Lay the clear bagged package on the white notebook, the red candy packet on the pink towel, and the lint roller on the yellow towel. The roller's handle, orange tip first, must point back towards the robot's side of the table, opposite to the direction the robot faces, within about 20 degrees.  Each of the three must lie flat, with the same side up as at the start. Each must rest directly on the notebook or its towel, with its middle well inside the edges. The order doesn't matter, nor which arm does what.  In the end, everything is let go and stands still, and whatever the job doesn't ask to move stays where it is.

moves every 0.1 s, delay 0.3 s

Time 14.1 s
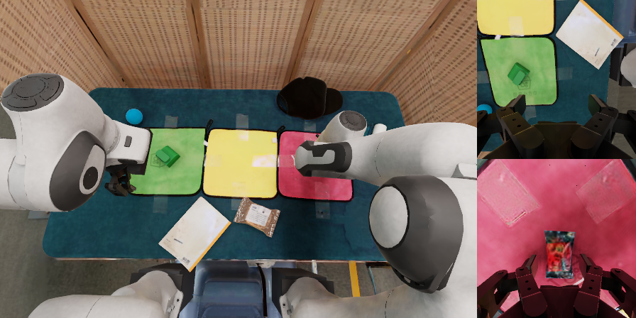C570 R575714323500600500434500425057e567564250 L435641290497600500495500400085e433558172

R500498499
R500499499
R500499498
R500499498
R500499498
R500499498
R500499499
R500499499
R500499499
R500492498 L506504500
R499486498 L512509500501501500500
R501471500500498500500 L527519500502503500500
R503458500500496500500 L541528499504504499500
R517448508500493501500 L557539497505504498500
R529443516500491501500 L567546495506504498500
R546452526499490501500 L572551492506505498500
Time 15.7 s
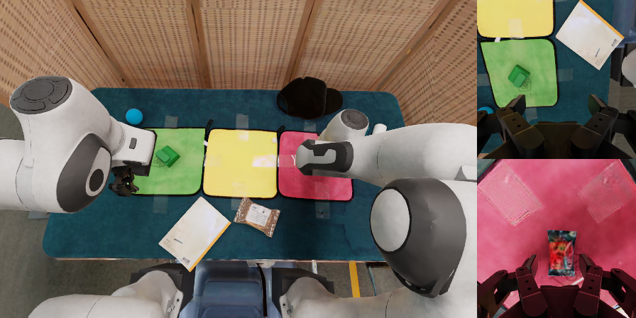C570 R575711324501600501434501424057e567563249 L439643290497600501493500400085e433557172

R557464532499489501500 L574552490506505498500
R563481537499488501500 L573552488506505498500
R565493541498488501500 L573552486506505498500
R564504544498488501500 L572552484506505497500
R563510547498488502500 L572553482505505497500
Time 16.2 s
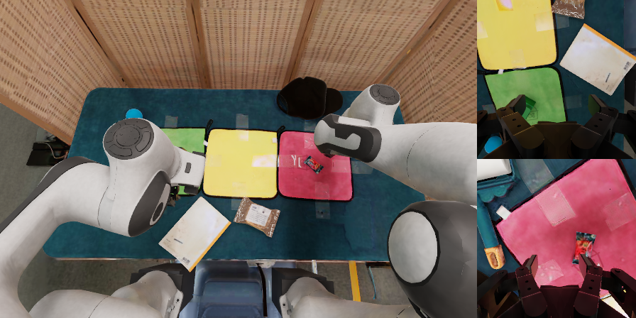C570 R589694332501600502444503417057e568559242 L463658288499600508484508402085e432556175

R556515544498489502500 L572554480505505497500
R549519540498490502500 L572555478504505496500
R535522531498493502500 L571556476504505496500
R522524523498494502500 L570557474503506496500
R511518514498496502500 L564554477503505496500
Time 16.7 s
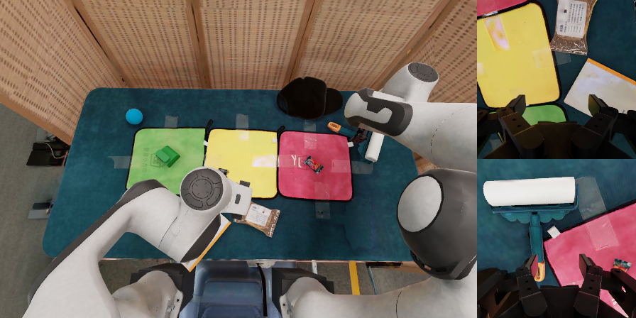C570 R612692346502600502456503410057e577566250 L490675282502598518475518405085e436552187

R505511509499498501500 L560549479501504495500
R503504505 L551538485499502494500
R503500504 L545529489498501493500e488512612
R502499503 L538518493498500492500e482511593
R502499503 L530512495497499492500e482511573
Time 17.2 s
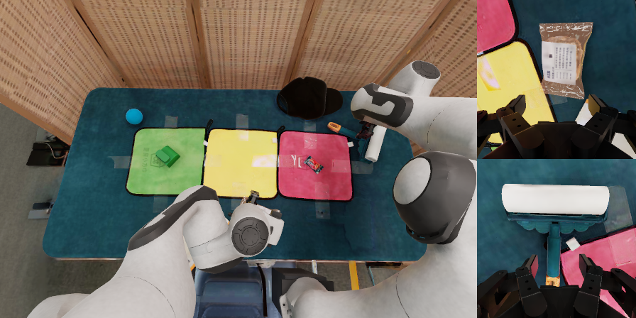C570 R618699352501600501461501408057e582573257 L509693272502596526466525409085e449551207

R502500502 L521508498497498494500e486509553
R502500502 L513505500497498497500
R502500502 L507503501498498499500
R502500502 L504502501
R502500502 L502501501
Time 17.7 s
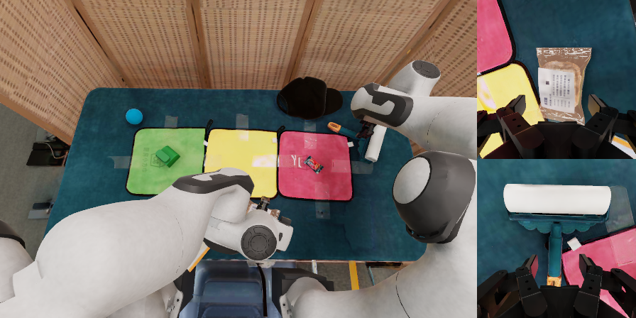C570 R619698352501600502461502408057e582573258 L518699270508596525466527410085e448553228

hold
hold
hold
hold
hold
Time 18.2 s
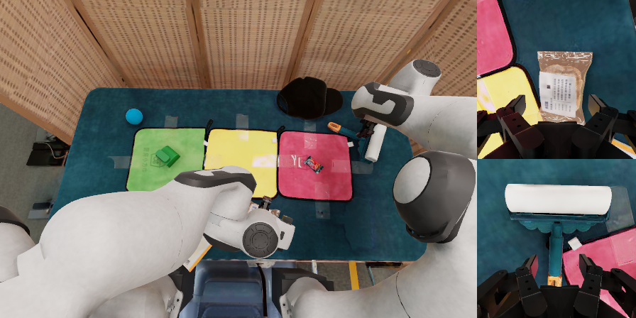C570 R619698353501600501461501408057e582573258 L519699270509597524466526409085e447553231

hold
hold
hold
hold
hold
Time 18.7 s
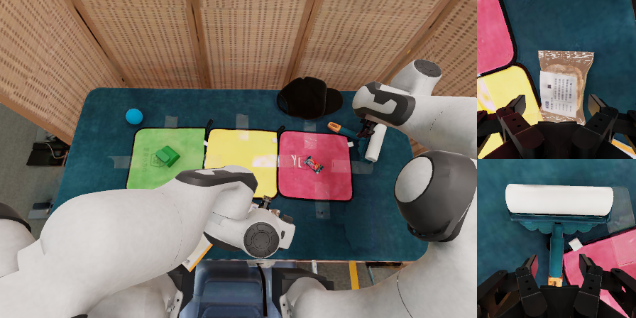C570 R619699353500600501462501408057e583574258 L519699270508597525467526409085e447553232

hold
hold
L499507501
L498513501500501500500
L498525501
L500531499498501500500
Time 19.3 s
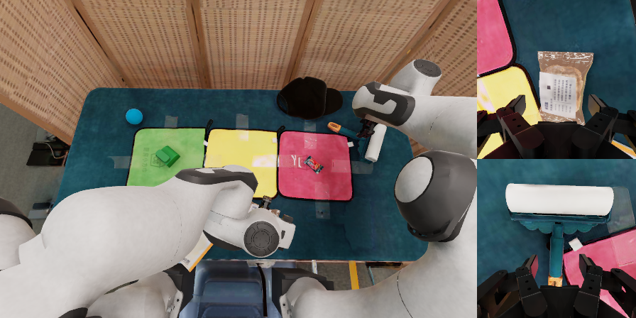C570 R619699353500600501462501408057e583574258 L519699270509597524467526409085e446554234

L502530497
L505528496497501499500
L505525497
L505518498
L504516498
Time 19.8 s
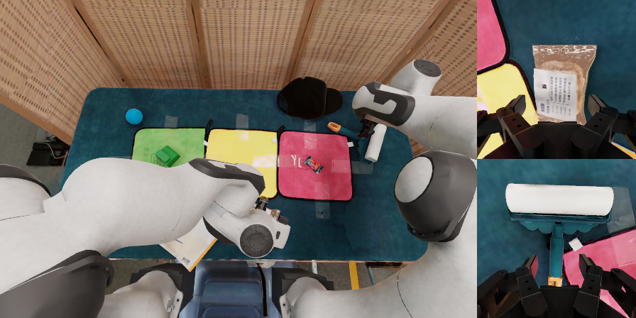C570 R619699353500600501462501408057e583574258 L518706271509596526466527410085e445558244

L504514498
L503512498
L502513498
L501513498
L501513498
